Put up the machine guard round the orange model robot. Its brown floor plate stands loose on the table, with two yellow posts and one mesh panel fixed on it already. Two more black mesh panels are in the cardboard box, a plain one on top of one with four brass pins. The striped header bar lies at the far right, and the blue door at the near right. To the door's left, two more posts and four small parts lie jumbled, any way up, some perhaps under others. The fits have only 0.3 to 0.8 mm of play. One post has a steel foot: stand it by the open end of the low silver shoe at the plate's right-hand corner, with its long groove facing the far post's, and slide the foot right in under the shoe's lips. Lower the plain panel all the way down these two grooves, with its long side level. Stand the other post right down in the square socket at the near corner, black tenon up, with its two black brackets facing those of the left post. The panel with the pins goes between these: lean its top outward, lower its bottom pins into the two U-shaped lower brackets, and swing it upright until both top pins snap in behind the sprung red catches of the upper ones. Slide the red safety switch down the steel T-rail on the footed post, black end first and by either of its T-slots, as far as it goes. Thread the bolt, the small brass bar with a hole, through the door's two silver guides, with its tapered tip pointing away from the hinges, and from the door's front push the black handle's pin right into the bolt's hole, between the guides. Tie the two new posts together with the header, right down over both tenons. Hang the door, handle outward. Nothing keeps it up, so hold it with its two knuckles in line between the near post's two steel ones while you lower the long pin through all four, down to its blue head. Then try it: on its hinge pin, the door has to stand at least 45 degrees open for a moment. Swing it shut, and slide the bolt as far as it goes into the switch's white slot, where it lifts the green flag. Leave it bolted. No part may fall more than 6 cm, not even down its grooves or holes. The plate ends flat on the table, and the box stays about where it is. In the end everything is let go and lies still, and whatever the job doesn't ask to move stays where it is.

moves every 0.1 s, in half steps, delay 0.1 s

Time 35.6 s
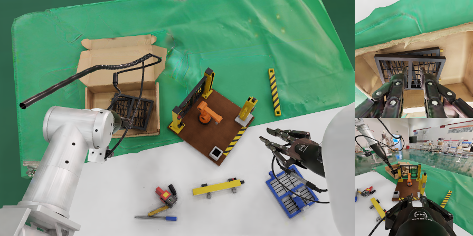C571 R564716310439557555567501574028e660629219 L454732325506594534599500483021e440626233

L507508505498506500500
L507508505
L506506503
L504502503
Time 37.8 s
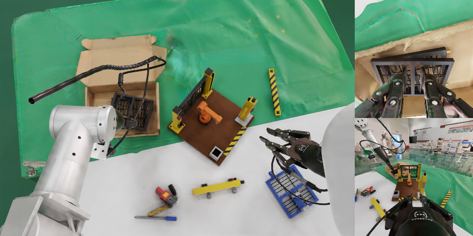C571 R564716310439557555567501574028e659630217 L455738328507594533598500479021e444628237

L502510502
L500506502
L500504502
L502502502500500498490
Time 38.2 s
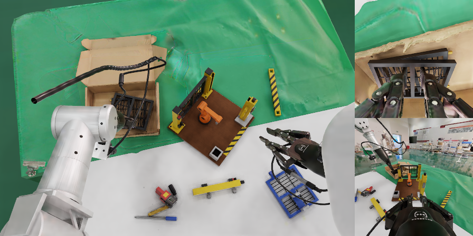C571 R564716310439557555567501574028e659630217 L455740328507594533598500479021e445629238

L502502500500500498490
L500500500500500500493
hold
hold
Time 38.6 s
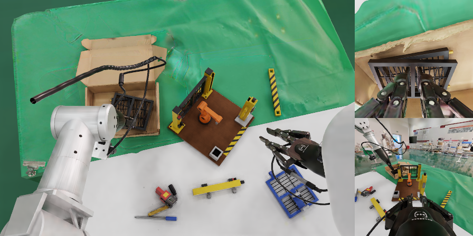C571 R564716310439557555567501574028e659630217 L456740328507594534598500479012e445629238

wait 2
L500502498
L500504500
L500506500
L500506500
L500506500
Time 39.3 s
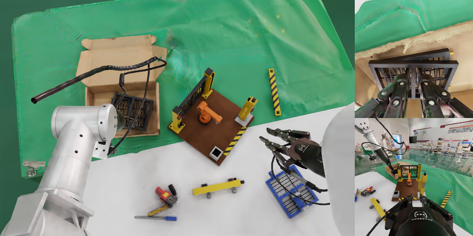C571 R564716310439557555567501574028e659630217 L456740328507594533598500479011e445629238

L500506500
L500504500500500500488
L500500500500500500488
L500500500500500500493
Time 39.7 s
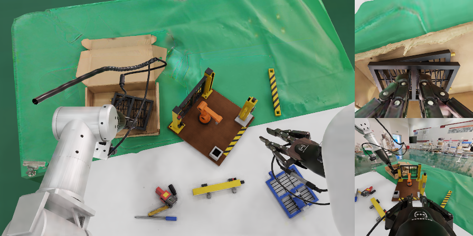C571 R564716310439557555567501574028e659630217 L456741328507594533598500479008e445629238

L498500500500500500493
L498500500500500500493
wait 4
Re490510484 L500484500
Re490510484 L500468500
L499442504
L499426506
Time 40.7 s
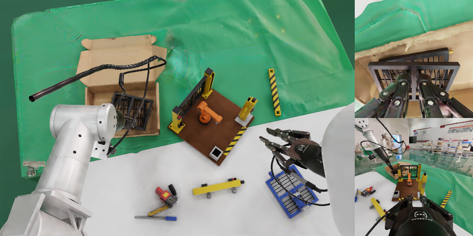C571 R564716310439557555568501574028e658631215 L456736327508594532598499479008e443627237

L502420510502498498493
L511420510503496496493
L529426510501490490493
L542430514502486486493
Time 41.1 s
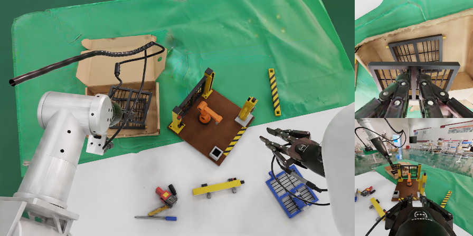C571 R564716310439557555567501574028e658631215 L459721328510594533599496484008e440622236

L556436516503480482492
L564440518504474476492
L570442518504474474492
L568442516502474476492
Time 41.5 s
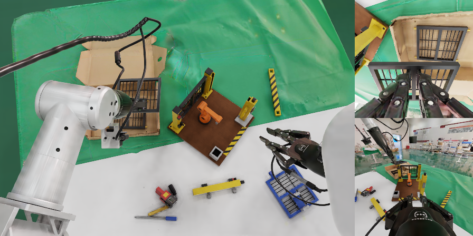C571 R564716310439557555567501574028e658631215 L471709331518591537598479502008e439621236

L573444515502474476492
L574442519504474476492
L573446515502476474492
L569452512500476474492
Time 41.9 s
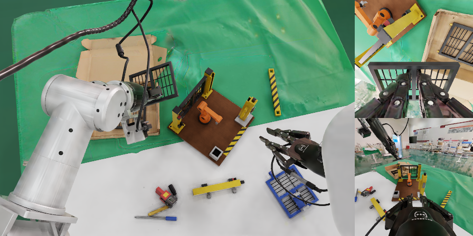C571 R564716310439557555567501574028e658631215 L486698334527587541590462522008e439621236

L561460511498476473492
L561464509496476473492
L557466510496476473492
L559466509496476473492
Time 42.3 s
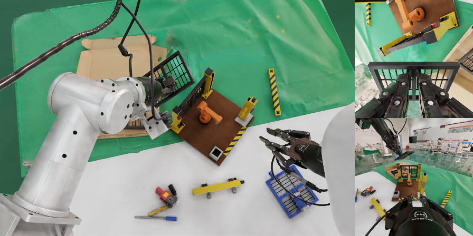C571 R564716310439557555567501574028e658631215 L498690336535582545574446540008e440623236

L555470508496476473492
L555470508496476473492e512524498
L555468508496476473492e514524498
L558468506496476473492
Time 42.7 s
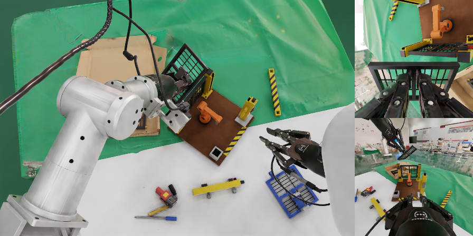C571 R564716310439557555567501574028e658631215 L507685337541577548556437554008e441625236

L554472506494476473492
L552474506494478473492
L544476506494478473492
L540478506492478471492
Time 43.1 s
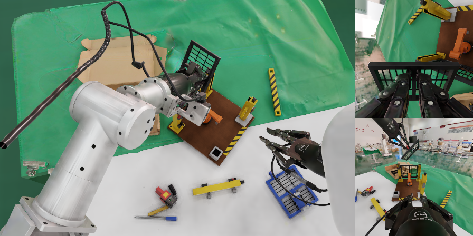C571 R564716310439557555567501574028e658631215 L518679338548570553528431567008e444630235

L534482505490478470492
L534482505490478470492
L534482505492480473492
L534484505492480473493
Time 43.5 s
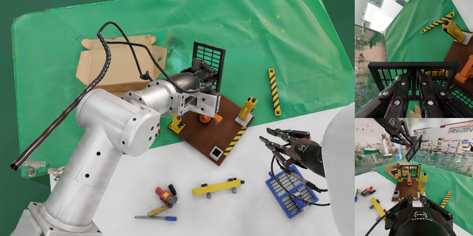C571 R564716310439557555567501574028e658631215 L524677339552565556504433574008e446633233

L534484505490478470492
L534482505490478470492
L532484505490478470492
L530488504490480470493
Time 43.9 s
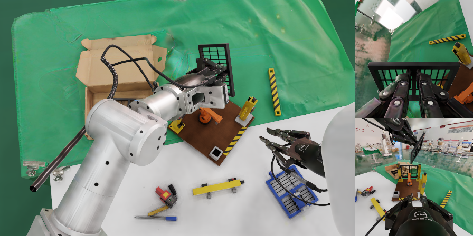C571 R564716310439557555567501574028e658631215 L530674341556558560478441578008e448638230

L524496504490480470492
L518502505490480470492
L514510502488480470492
L510514503488480470492
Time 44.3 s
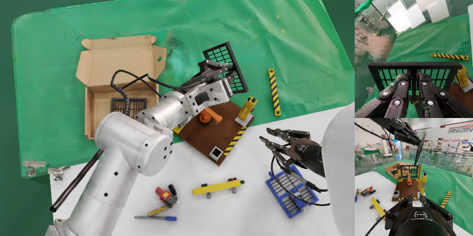C571 R564716310439557555567501574028e658631215 L535674342558549565452457576008e453644225

L507514505488480470492
L507516505486480470492
L507516505486480470493
L505514505490482472493
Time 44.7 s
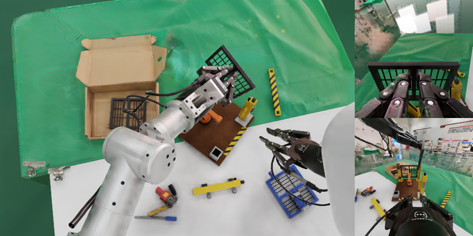C571 R564716310439557555567501574028e658631215 L536676343559543568436474572008e457648220

L502508502494490483493
L502508502492490485492
L503504505493488481492
L506508503493488479492
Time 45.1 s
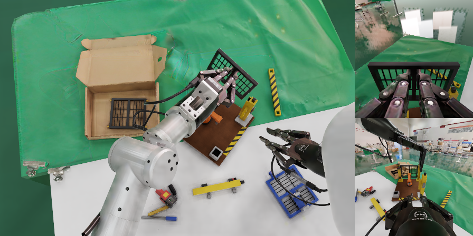C571 R564716310439557555567501574028e658631215 L537678343559539571427488567008e461651217

L502506502496492487492
L502504502496492489492
L501502504494490487492
L502502502497494492492
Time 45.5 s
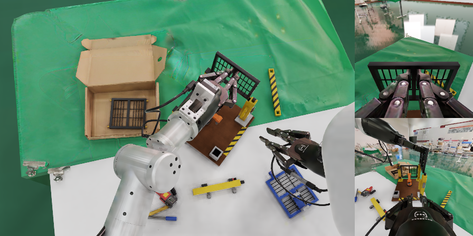C571 R564716310439557555567501574028e658631215 L538680343558536573421501562008e464654214

hold
hold
hold
hold
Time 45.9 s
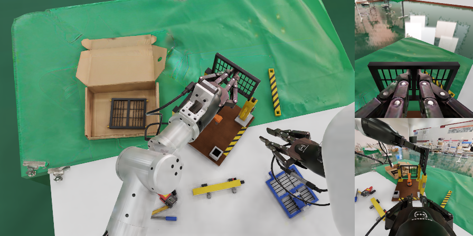C571 R564716310439557555567501574028e658631215 L538680344557535574421501561008e465654213

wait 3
Re490510486 L500502500
Re490510486 L502504500
L502510500
L502514498
L502512498
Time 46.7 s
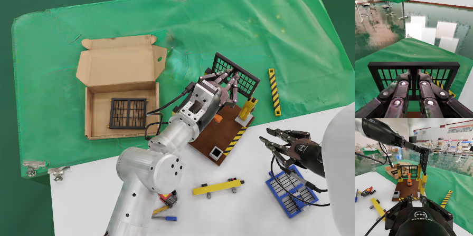C571 R564716310439557555568501574028e657632214 L538681344557535574421501561008e466654213

L502508498
L500506498
L500506500
L500506500
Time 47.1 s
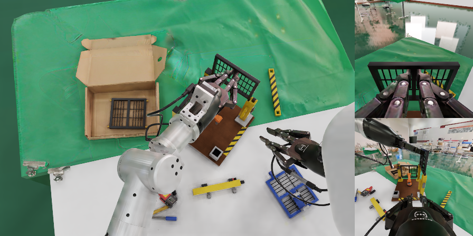C571 R564716310439557555567501574028e657632213 L538682344557535574421501561008e466655213

L500506500
L502504500
L500506500
L500506500
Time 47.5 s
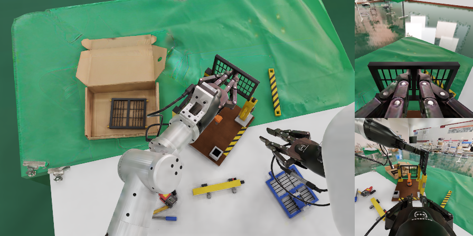C571 R564716310439557555567501574028e657632213 L538683344557535574421501561008e466655213

L500506498
L500508498
L500510498
L500514500
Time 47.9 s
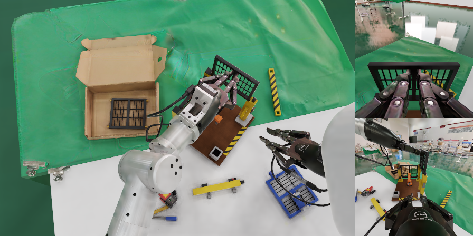C571 R564716310439557555567501574028e657632213 L538684344557535574421501561008e466655213

L500512500
L500512500
L500512500
L500514500
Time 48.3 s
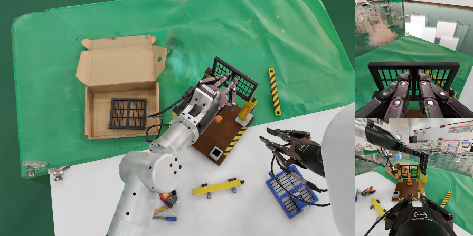C571 R564716310439557555567501574028e657632213 L538686344557535574421501561008e466655213

L500514498
L500512498
L500508500
L500506500
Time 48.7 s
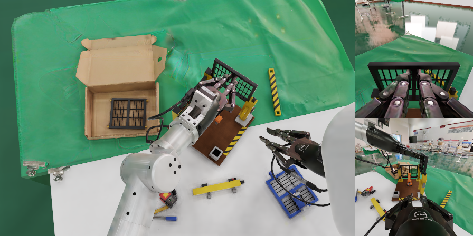C571 R564716310439557555567501574028e657632213 L538688344557535574421501561008e466655212

hold
hold
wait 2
Re492508489 L500502500500498500514
Re492508489 L500500500500498500505
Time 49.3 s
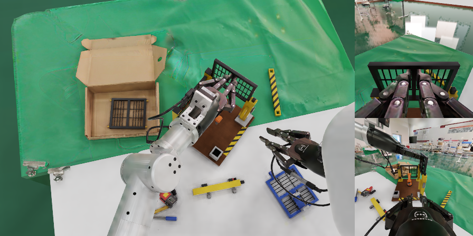C571 R564716310439557555567501574028e657632213 L538689344557535574420501561009e466655212

hold
hold
hold
hold
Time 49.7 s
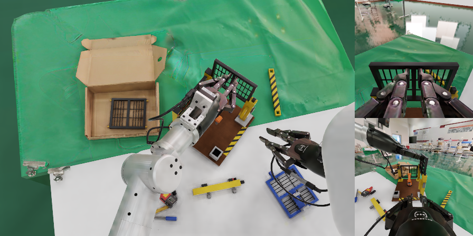C571 R564716310439557555567501574028e656633212 L538689344557535575420501560013e467655212

hold
L502508500
L502516500
L500532498
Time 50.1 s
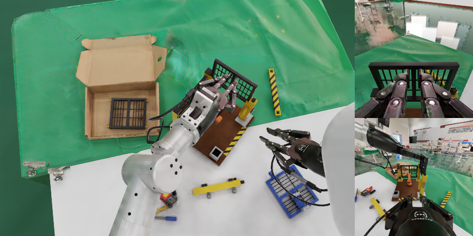C571 R564716310439557555567501574028e656633212 L538689344557534575420501560013e467655212

L498542498
L498548498
L498548500
L498548498
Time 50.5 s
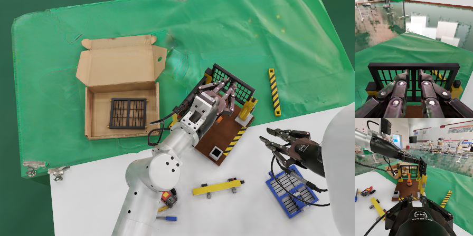C571 R564716310439557555567501574028e656633212 L539697344557534575420501560013e469656212

L498548498
L496546499
L498542500
L498532498
